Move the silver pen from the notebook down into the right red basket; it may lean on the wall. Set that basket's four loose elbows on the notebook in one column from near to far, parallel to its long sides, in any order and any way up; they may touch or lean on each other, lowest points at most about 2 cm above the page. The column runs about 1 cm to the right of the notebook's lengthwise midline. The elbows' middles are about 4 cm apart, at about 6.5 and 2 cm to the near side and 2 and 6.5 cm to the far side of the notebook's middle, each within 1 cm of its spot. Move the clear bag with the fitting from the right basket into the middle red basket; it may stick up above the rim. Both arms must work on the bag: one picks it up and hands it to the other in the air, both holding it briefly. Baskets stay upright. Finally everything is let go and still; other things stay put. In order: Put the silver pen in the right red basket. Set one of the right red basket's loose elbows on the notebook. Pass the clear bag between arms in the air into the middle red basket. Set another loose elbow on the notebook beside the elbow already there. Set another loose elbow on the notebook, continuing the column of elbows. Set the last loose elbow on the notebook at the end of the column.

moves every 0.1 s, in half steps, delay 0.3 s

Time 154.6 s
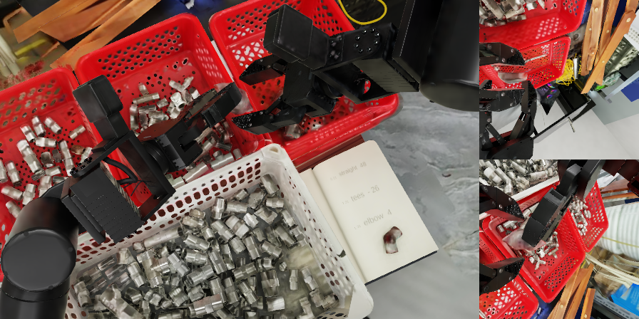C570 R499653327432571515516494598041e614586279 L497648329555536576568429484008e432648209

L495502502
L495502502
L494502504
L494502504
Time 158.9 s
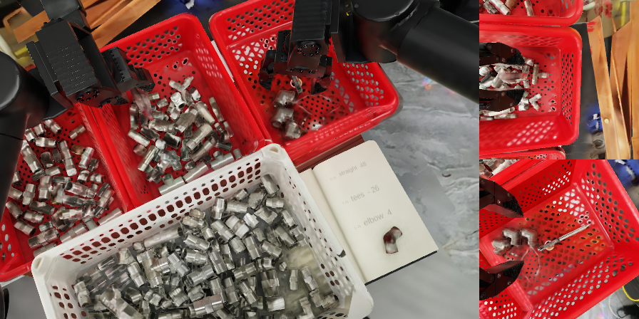C570 R524683349500599514599501488047e585599289 L454678345509594533590478539008e422622250

R500508500498502499500e494490504 L502512501
R504504506 L502512501
R500504504501504498500 L502514501
R501504503 L503512499e495494502
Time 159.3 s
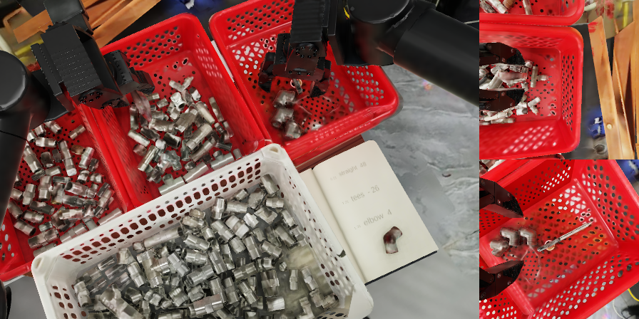C570 R525686349501599512599501486047e584600289 L453681346508594532590479539008e422622250

L503508499e493494502
hold
hold
hold
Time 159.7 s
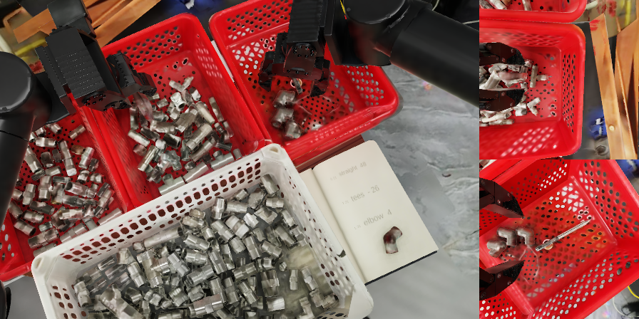C570 R525687350502599513599500484047e583599289 L454683346508594532590479539008e422621251

hold
R501508503500498500500 L498500499500500500524
R501514503 L498500499500500500524
R502518501498496499500 L500500500500500500520
R500520500 L500498500500500500509
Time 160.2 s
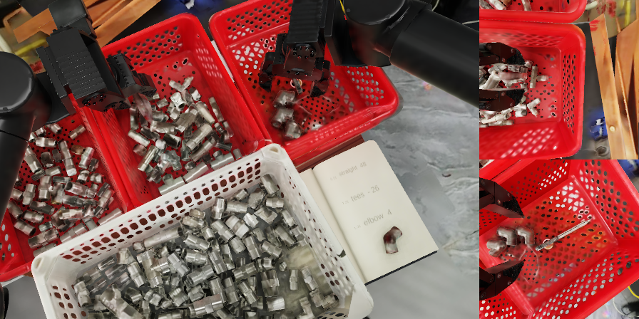C570 R525687350502599513599500484047e582600289 L454683346507594532590480539010e422621251

R501520503500498500500 L499474491
R501520503 L496450482
R502518501 L490438475
R500514500 L484440468
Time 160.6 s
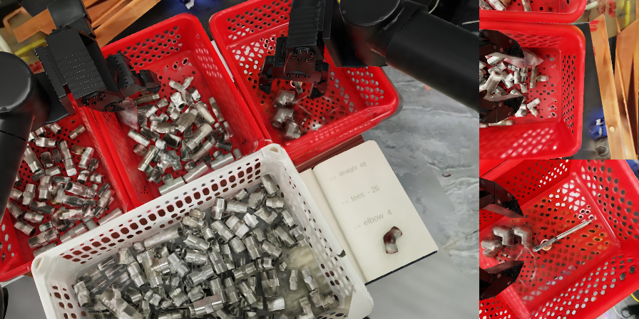C570 R525691350502599512599500486047e580600289 L454682345507594532590480539031e421621250

R500512500 L487452472e460480481
R500512500 L482456468e451474476
R500514500 L477460459
R500512500 L477464464
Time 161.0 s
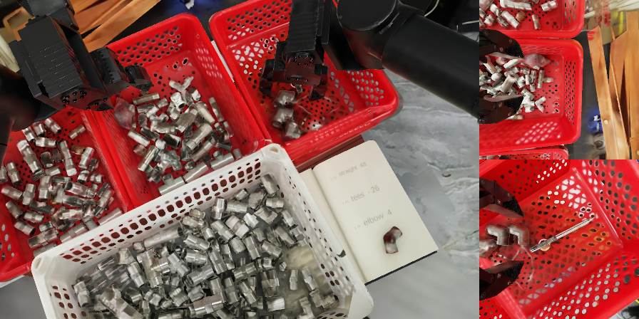C570 R525694351502599512599500486047e579601289 L452670340508594532590479539031e416620247

R500506500 L489482479e468476484
R500504500 L489484483e465468485
L487482478
R498504499 L488482481
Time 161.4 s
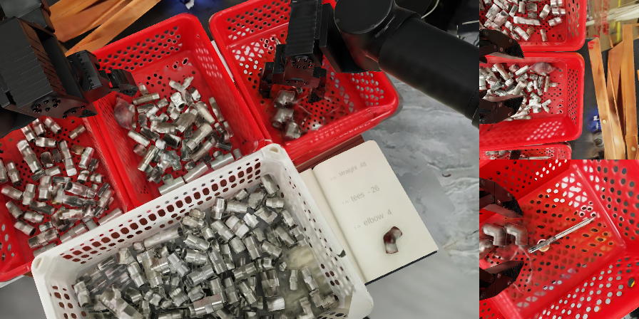C570 R525696351502599512599500486047e578602289 L448662333508594532590479539031e408616242

L491486484
L492490486e474466490
R500502500 L493492489e471460491
L489492489
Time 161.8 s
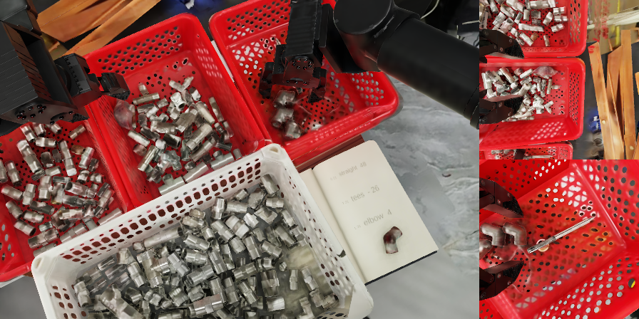C570 R525697351502599512599500486047e577602289 L446659330508594532590479539031e403612239

R500502500 L496494492
L496494492
R499502497 L495494492e485472494
L494494493e482468496
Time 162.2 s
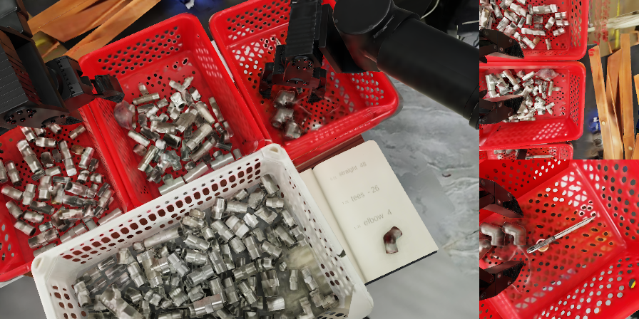C570 R525697351502599512599500486047e577602289 L445657328508594532590479539031e399606237

L495498496
hold
hold
hold
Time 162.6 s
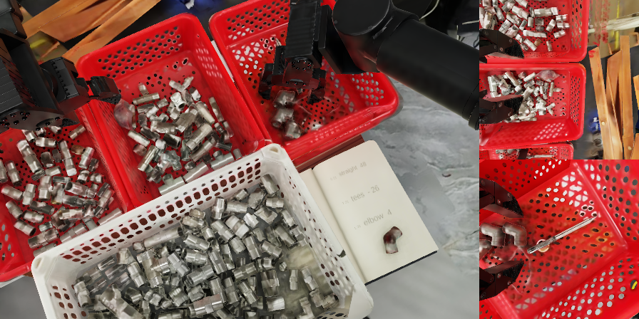C570 R525697351502599512599500487047e577603289 L444656327508594532590479539031e397603236

hold
R502500501500498500460
R502500501500498500460
R501500503500500500461
R501500503500500500462
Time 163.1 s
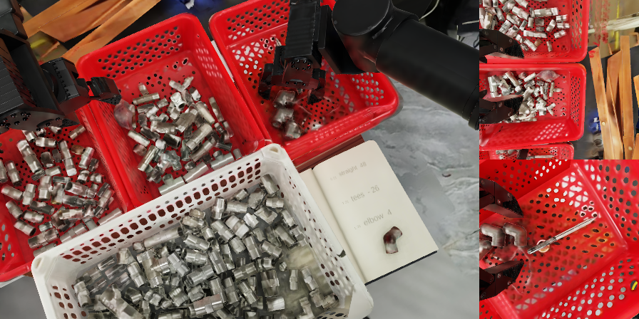C570 R525697351501599512599500487043e577603289 L444656326507594532590480539031e396603236

R502500501500500500462
R500500500500500500462
hold
hold
